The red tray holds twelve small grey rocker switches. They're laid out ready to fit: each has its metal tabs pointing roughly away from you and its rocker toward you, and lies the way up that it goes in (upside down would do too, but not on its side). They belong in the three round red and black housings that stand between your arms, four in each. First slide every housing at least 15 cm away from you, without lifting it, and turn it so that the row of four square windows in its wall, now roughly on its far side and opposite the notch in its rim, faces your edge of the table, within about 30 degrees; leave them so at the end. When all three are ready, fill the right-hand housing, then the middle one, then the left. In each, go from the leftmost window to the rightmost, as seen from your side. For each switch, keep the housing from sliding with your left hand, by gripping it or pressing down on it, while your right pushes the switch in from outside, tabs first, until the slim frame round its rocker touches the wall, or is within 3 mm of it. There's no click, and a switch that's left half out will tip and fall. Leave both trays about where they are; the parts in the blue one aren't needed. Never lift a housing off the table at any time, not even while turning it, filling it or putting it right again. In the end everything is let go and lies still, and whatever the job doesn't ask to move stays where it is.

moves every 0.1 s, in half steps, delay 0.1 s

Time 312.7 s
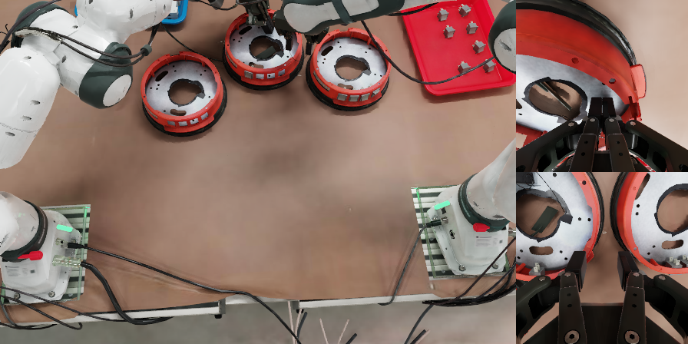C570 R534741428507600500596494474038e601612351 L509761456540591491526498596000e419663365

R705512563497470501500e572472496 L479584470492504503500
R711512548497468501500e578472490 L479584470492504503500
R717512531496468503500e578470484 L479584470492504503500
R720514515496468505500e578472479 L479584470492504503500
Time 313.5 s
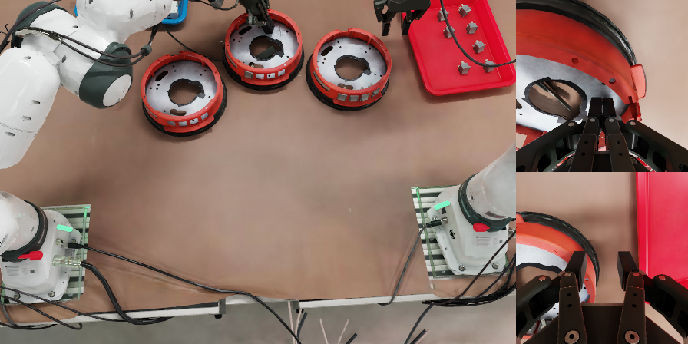C570 R602749443511599493599489503038e617609355 L509761456540591491526498596000e419663365

R671512441495470511500e568476459 L479584470492504503500
R653512433497470512500e562478456 L479584470492504503500
R635510429496472514500e557478454 L479584470492504503500
R616510426498474514500e552480451 L479584470492504503500
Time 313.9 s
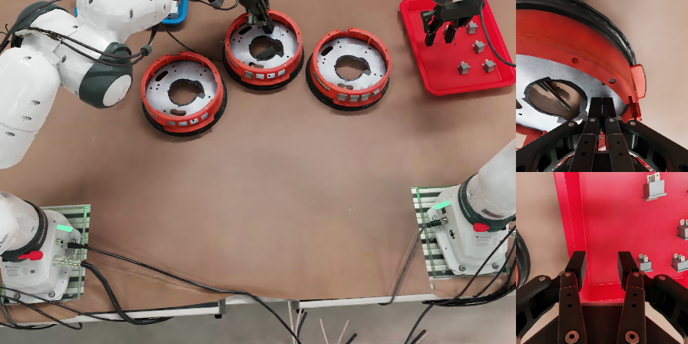C570 R630752436510599488598492516038e625607353 L509761456540591491526498596000e419663365

R596508428500476513500e547482451 L479584470492504503500
R575506434501478512500e540482452 L479584470492504503500
R557502440503482512500e534484452 L479584470492504503500
R536498451504484511500e528486455 L479584470492504503500
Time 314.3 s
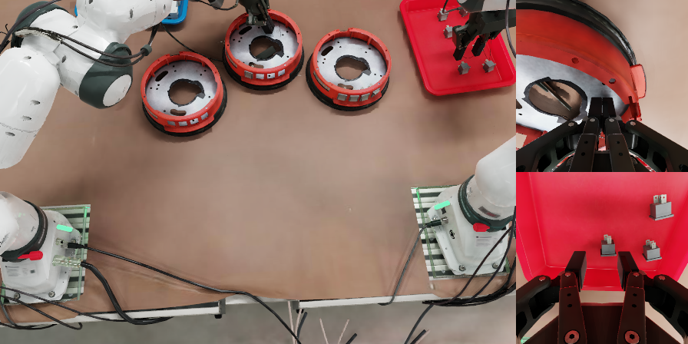C570 R647755427507599485597497526038e630606351 L509761456540591491526498596000e419663365

R517496464507488510500e521486459 L479584470492504503500
R501494474507492508500e515488463 L479584470492504503500
R491492482507494508500 L479584470492504503500
R487492485506494505500 L479584470492504503500
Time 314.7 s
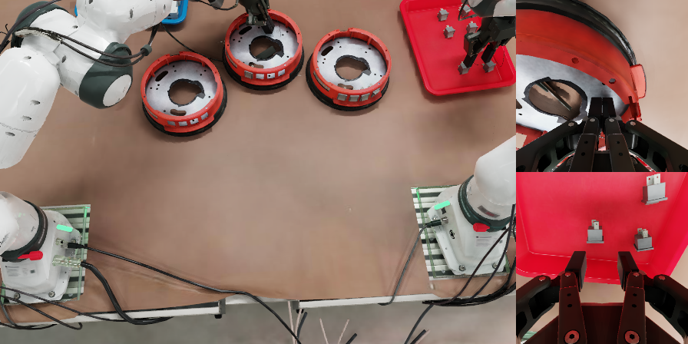C570 R650755425506599484596498528038e631606350 L509761456540591491526498596000e419663365

R484490488506494505500 L479584470492504503500
R484490488506494505500 L479584470492504503500
R484492488506494505500 L479584470492504503500
R485492489506496505500 L479584470492504503500
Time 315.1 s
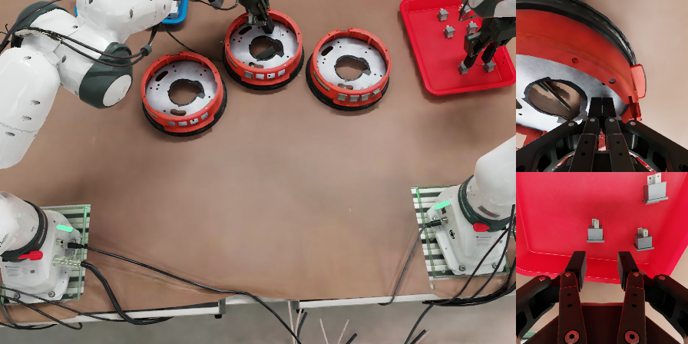C570 R649755424506599485596499529038e632605349 L509761456540591491526498596000e419663365

R490492489505498504500 L479584470492504503500
R494494493 L479584470492504503500
L479584470492504503500
L479584470492504503500
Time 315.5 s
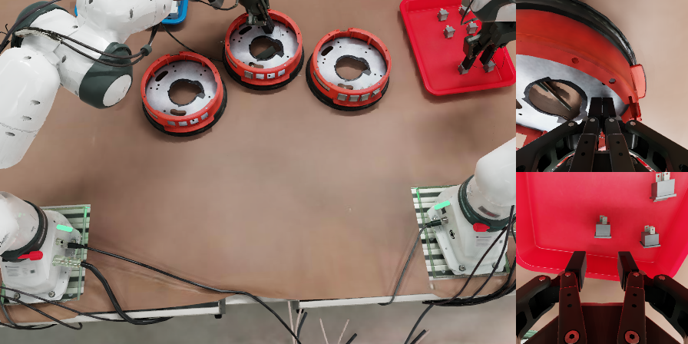C570 R648754422504599487595500530038e633604345 L509761456540591491526498596000e419663365

R504504506 L479584470492504503500
R505504504 L479584470492504503500
R505504504 L479584470492504503500
R505504504 L479584470492504503500
R505504504 L479584470492504503500
R505504504 L479584470492504503500
R505504504 L479584470492504503500
R505504504 L479584470492504503500
R505504504 L479584470492504503500
R505504504 L479584470492504503500
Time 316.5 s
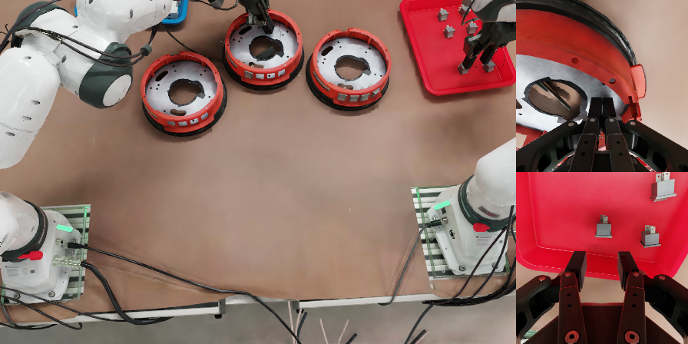C570 R648754423504599488595500530038e633604345 L509761456540591491526498596000e419663365

R503504504 L479584470492504503500
L479584470492504503500
L479584470492504503500
L479584470492504503500
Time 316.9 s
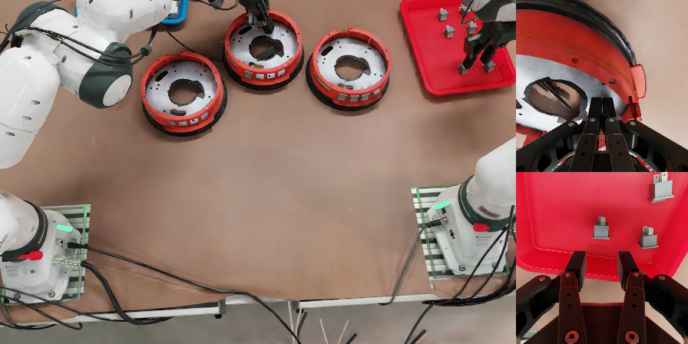C570 R648754423505599487595500530038e633605346 L509761456540591491526498596000e419663365

L479584470492504503500
L479584470492504503500
L479584470492504503500
R496512498 L479584470492504503500
R496526498 L479584470492504503500
R496540498 L479584470492504503500
R496548498 L479584470492504503500
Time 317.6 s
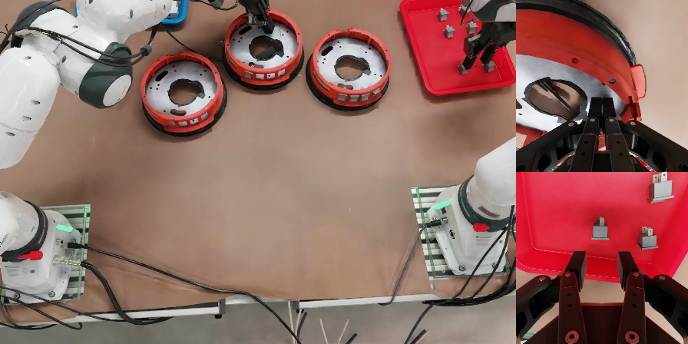C570 R649756423505599487595499530038e632605348 L509761456540591491526498596000e419663365

R493544497 L479584470492504503500
R490540498 L479584470492504503500
R487532499 L479584470492504503500
R487526499502502505500 L479584470492504503500
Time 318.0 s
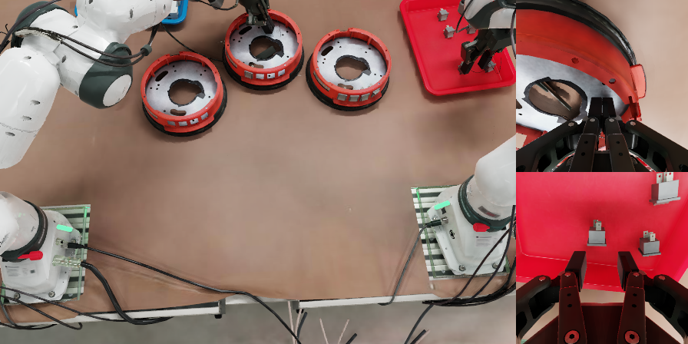C570 R650761423507599487595498531038e630607353 L509761456540591491526498596000e419663365

R487522500502502505500 L479584470492504503500
R488520501502502505500 L479584470492504503500
R489520499502502505500 L479584470492504503500
R489522499502502505500 L479584470492504503500
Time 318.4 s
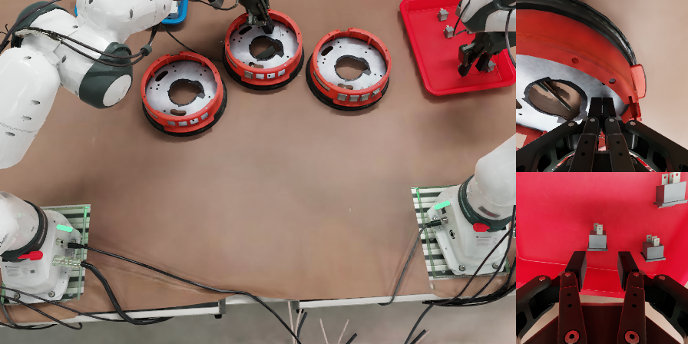C570 R649764423507599487595498531038e629608355 L509761456540591491526498596000e419663365

R489518499502502505500 L479584470492504503500
R489514499502502505500 L479584470492504503500
R489508499502504505500 L479584470492504503500
R491506500502504505500 L479584470492504503500
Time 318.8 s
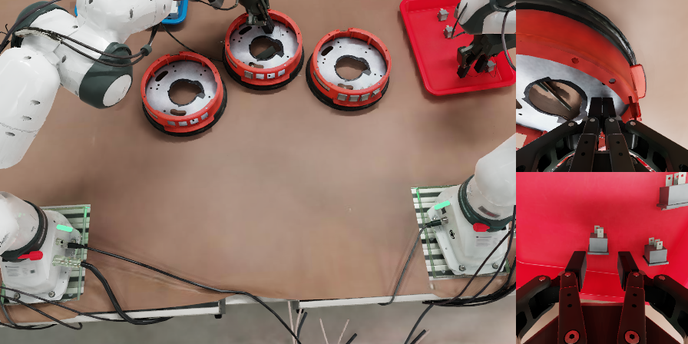C570 R649765423506599487595498531038e629608356 L509761456540591491526498596000e419663365

R494504499 L479584470492504503500
R497502496 L479584470492504503500
R500502496 L479584470492504503500
R500502496 L479584470492504503500
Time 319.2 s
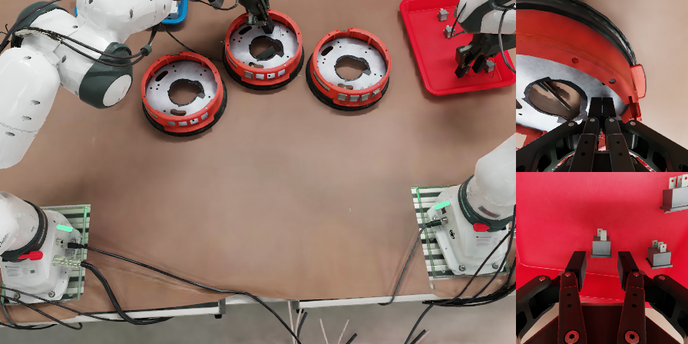C570 R648766423505599487595499530038e629608357 L509761456540591491526498596000e419663365

L479584470492504503500
L479584470492504503500
R500500500499500502462 L479584470492504503500
R501498503500500500462 L479584470492504503500
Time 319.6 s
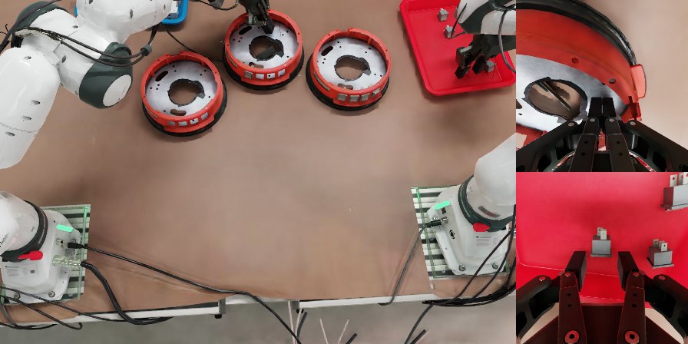C570 R648766423504599487595500530037e629608357 L509761456540591491526498596000e419663365

R501498503500500500463 L479584470492504503500
R501498503500500500476 L479584470492504503500
R501498503500500500476 L479584470492504503500
R501498503500500500476 L479584470492504503500
L479584470492504503500
L479584470492504503500
L479584470492504503500
L479584470492504503500
L479584470492504503500
L479584470492504503500
L479584470492504503500
L479584470492504503500
L479584470492504503500
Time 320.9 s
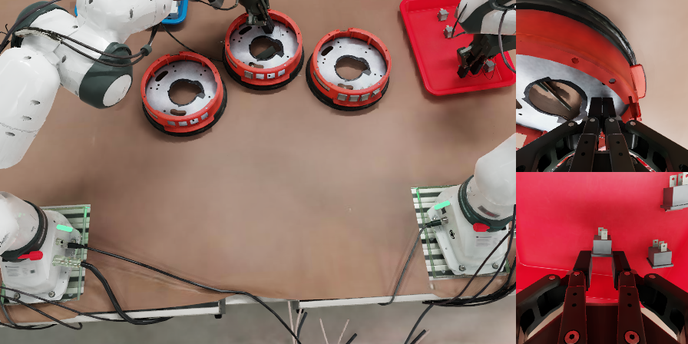C570 R648766423504599488595500530024e629608357 L509761456540591491526498596000e419663365

R500484500 L479584470492504503500
R500468500 L479584470492504503500
R499446497 L479584470492504503500
R499426493 L479584470492504503500
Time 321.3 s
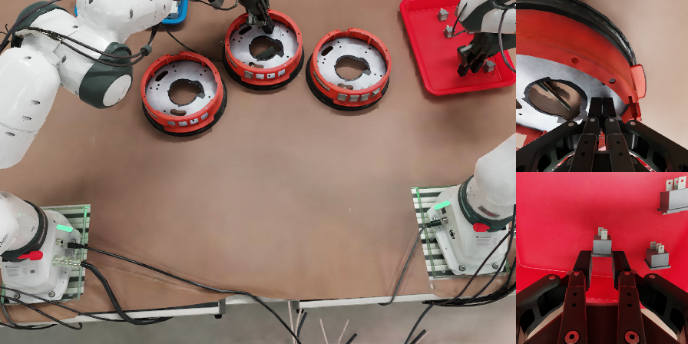C570 R648765425504599488595500530024e630608355 L509761456540591491526498596000e419663365

R498404490 L479584470492504503500
R498390486 L479584470492504503500
R479394479 L479584470492504503500
R459404474501504498490 L479584470492504503500
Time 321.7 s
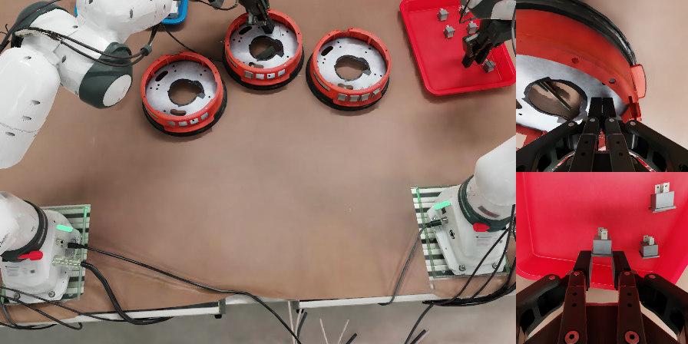C570 R647753425502599488595501531024e632605347 L509761456540591491526498596000e419663365

R434434467502506496490 L479584470492504503500
R415460460502506496490 L479584470492504503500
R409482455500506496490 L479584470492504503500
R408490452501506494490 L479584470492504503500
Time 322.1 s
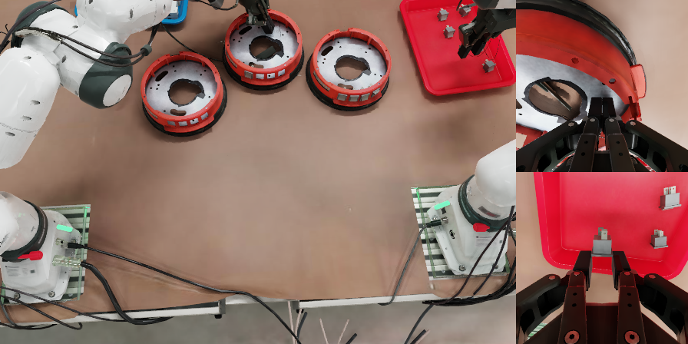C570 R636745424501599489596502528024e634603338 L509761456540591491526498596000e419663365

R410492456501506494490 L479584470492504503500
R413490459503508495490 L479584470492504503500
R412490461504508497490 L479584470492504503500
R412488461504508497490 L479584470492504503500
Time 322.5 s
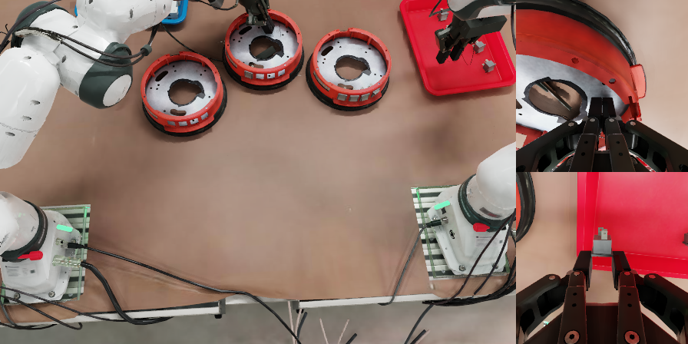C570 R622745420502599488597501526024e633602336 L509761456540591491526498596000e419663365

R411490463505508498490 L479584470492504503500
R407490463504510500490 L479584470492504503500
R403490461506510501490 L479584470492504503500
R404490464505510503490 L479584470492504503500
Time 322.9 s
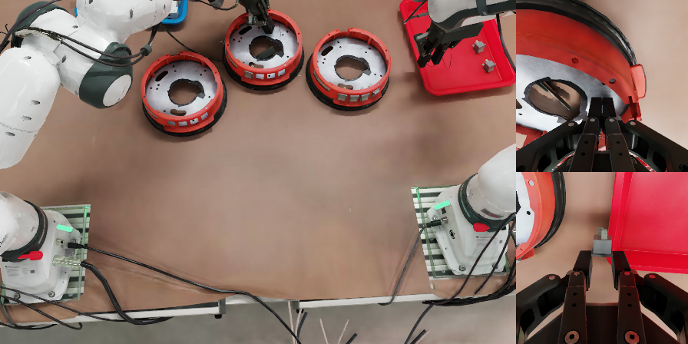C570 R608745417503599489597499524024e631602334 L509761456540591491526498596000e419663365

R402492463505510503490 L479584470492504503500
R404492464505512503490 L479584470492504503500
R406492465505512503490 L479584470492504503500
R406492465505512503490 L479584470492504503500
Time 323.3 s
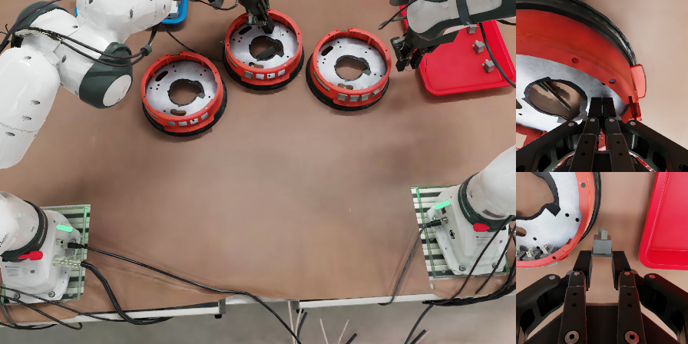C570 R594744413502600491598500520024e629602333 L509761456540591491526498596000e419663365

R405494467504510502490 L479584470492504503500
R407494467504510500490 L479584470492504503500
R405496471504510500490 L479584470492504503500
R403496476504512500490 L479584470492504503500
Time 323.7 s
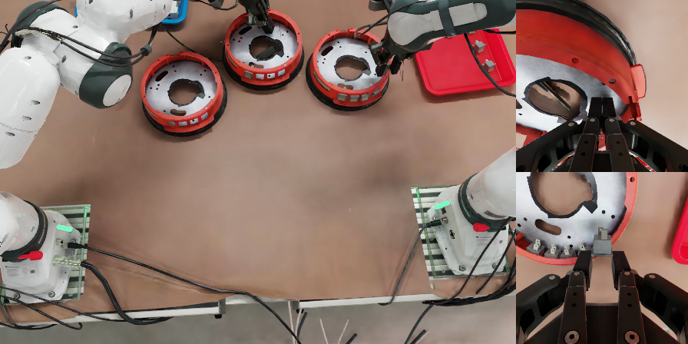C570 R578743408501600493599500517024e627602333 L509761456540591491526498596000e419663365

R404498479503512499490 L479584470492504503500
R402502483503512499490 L479584470492504503500
R401506485503510499490 L479584470492504503500
R400508486501510498490 L479584470492504503500
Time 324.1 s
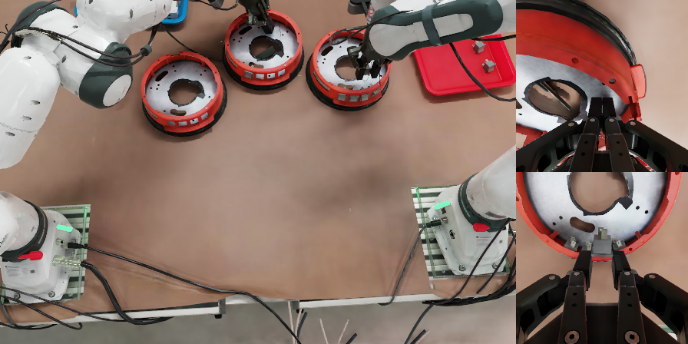C570 R566742405500600495599500514024e624602333 L509761456540591491526498596000e419663365

R398508487501510498490 L479584470492504503500
R397508489501512498490 L479584470492504503500
R399508490501512498490 L479584470492504503500
R397508489501512498490 L479584470492504503500
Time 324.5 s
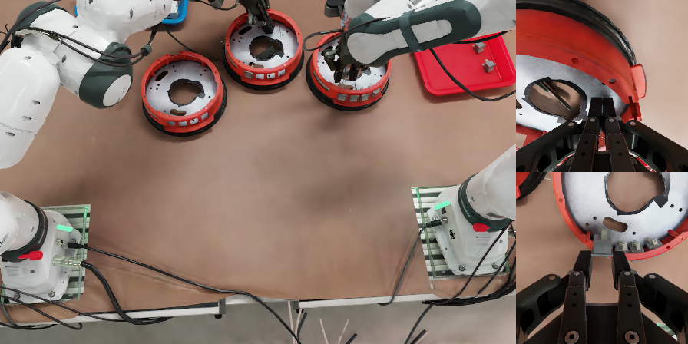C570 R552742403500600496599500511024e619603336 L509761456540591491526498596000e419663365

R397506489501512498490 L479584470492504503500
R400506488501512498490 L479584470492504503500
R399506490501510498490 L479584470492504503500
R400506491501510498490 L479584470492504503500
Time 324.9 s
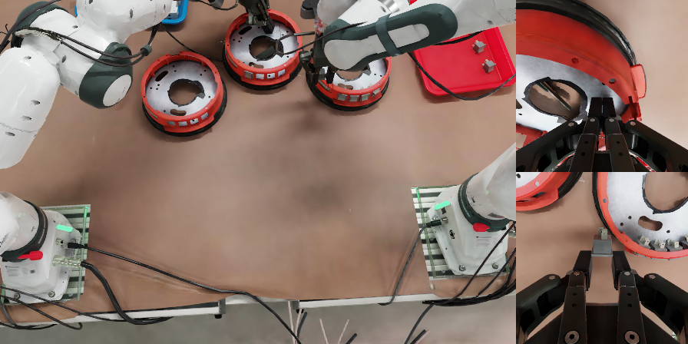C570 R537742401499600497600501508024e613605340 L509761456540591491526498596000e419663365

R402504492502510496490 L479584470492504503500
R404504493502510496490 L479584470492504503500
R404504493501510494490 L479584470492504503500
R407504496502510492490 L479584470492504503500
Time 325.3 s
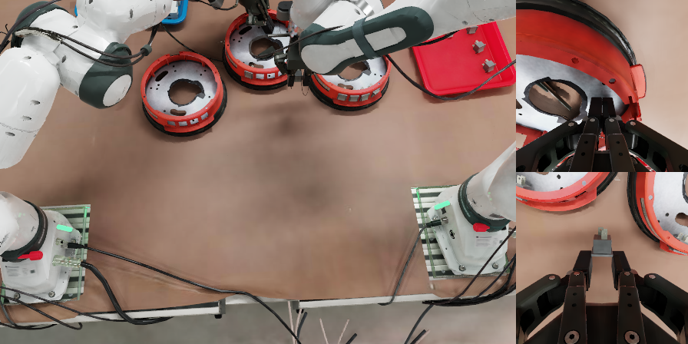C570 R520741399497600497600504504024e605608344 L509761456540591491526498596000e419663365

R408504499503510493490 L479584470492504503500
R407506501504510491490 L479584470492504503500
R417524503506508492490 L479584470492504503500
R422540505507508490490 L479584470492504503500
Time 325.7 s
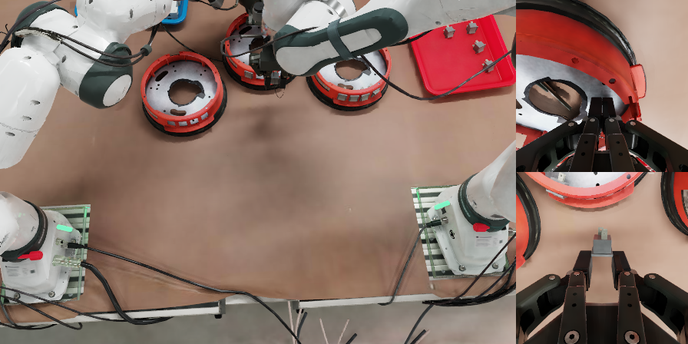C570 R507741397496600497600504500024e599611347 L509761456540591491526498596000e419663365

R447562508507506490490 L479584470492504503500
R468576512507504490490 L479584470492504503500
R488582516506502492490 L479584470492504503500
R495576520507502494490 L479584470492504503500
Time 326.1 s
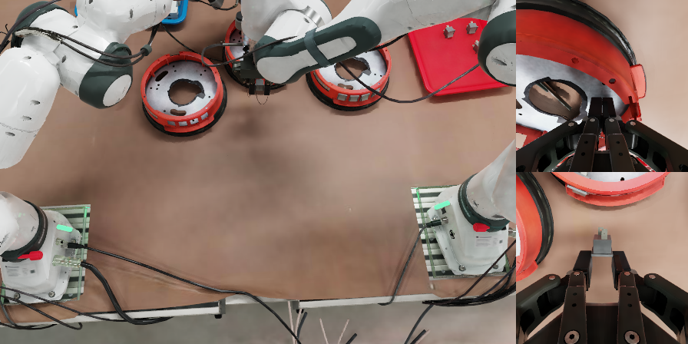C570 R501750397498600497600502499024e591616351 L509761456540591491526498596000e419663365

R500556520507502494490 L479584470492504503500
R502534528509502495490 L479584470492504503500
R503518537509502495490 L479584470492504503500
R503508541509502495490 L479584470492504503500
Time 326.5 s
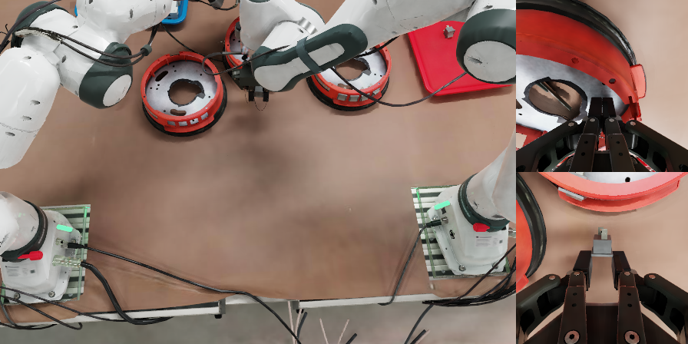C570 R500757398498600496600502498024e588620353 L509761456540591491526498596000e419663365

R503504541509500495490 L479584470492504503500
R504504533507500494490 L479584470492504503500
R507506528507498494490 L479584470492504503500
R509508524507498494490 L479584470492504503500
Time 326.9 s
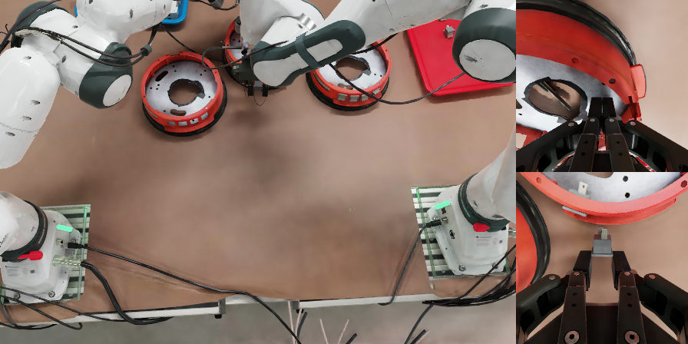C570 R500756402497600497600503496024e587621354 L509761456540591491526498596000e419663365

R509508522505496494490 L479584470492504503500
R509506524505496494490 L479584470492504503500
R509506524505496494490 L479584470492504503500
R509506524505498494490 L479584470492504503500
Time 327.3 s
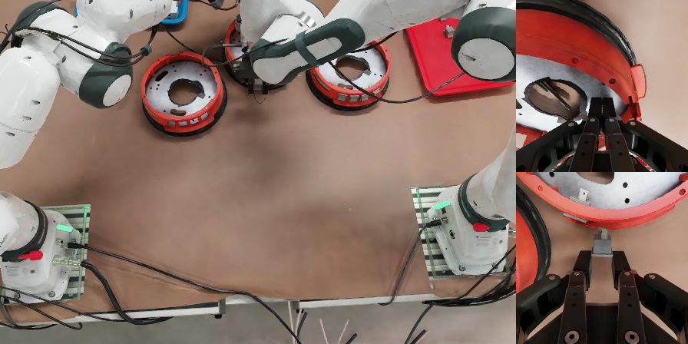C570 R500756403497600497600503497024e587621355 L509761456540591491526498596000e419663365

R509506522505498494490 L479584470492504503500
R509506522506498492490 L479584470492504503500
R511506519506496492490 L479584470492504503500
R510506516506496492490 L479584470492504503500
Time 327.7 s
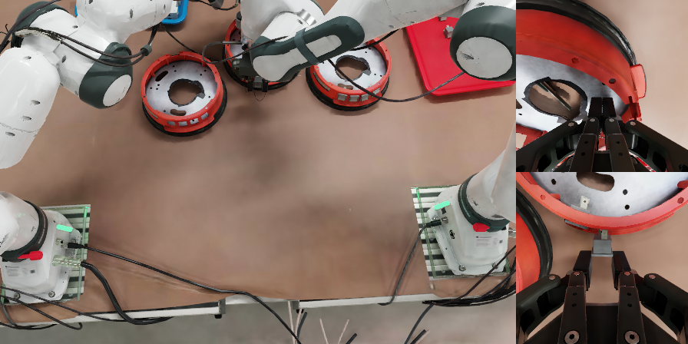C570 R500756405497600498600503496024e587621355 L509761456540591491526498596000e419663365

R512506512506496492490 L479584470492504503500
R512506512506496492490 L479584470492504503500
R512506512506496492490 L479584470492504503500
R512506512505496494490 L479584470492504503500
R509506509503498493490 L479584470492504503500
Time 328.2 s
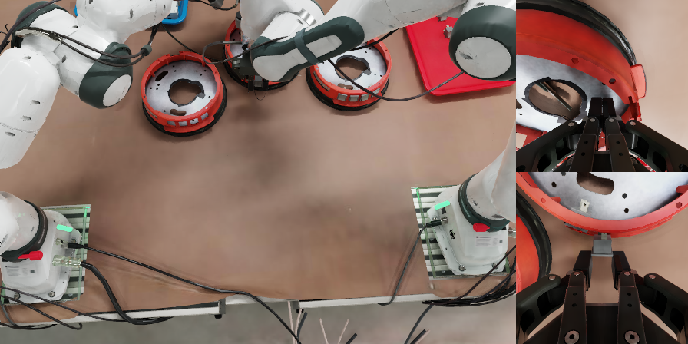C570 R501757406498600499600502498024e587622356 L509761456540591491526498596000e419663365

R505504504 L479584470492504503500
L479584470492504503500
L479584470492504503500
L479584470492504503500
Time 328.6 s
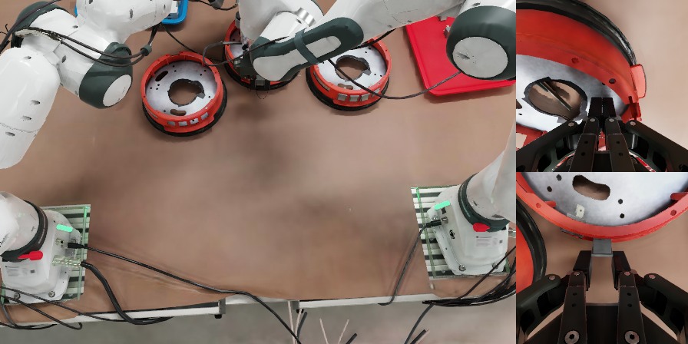C570 R501757407500600500600500499024e587622356 L509761456540591491526498596000e419663365

L479584470492504503500
L479584470492504503500
L479584470492504503500
R501500503 L479584470492504503500
